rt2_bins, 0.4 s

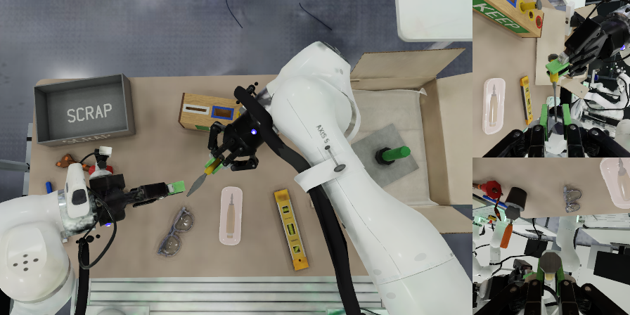R 506 60 213, -52 65 -55, -65 -72 -24, 16. L 454 132 250, 24 -87 -43, 11 -41 90, 20. Camera 445 -2 904, 11 1 -99, 1 -100 -1

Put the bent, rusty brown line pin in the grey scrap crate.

0 128 128 128 128 128 128 255 127 131 129 128 128 128 198
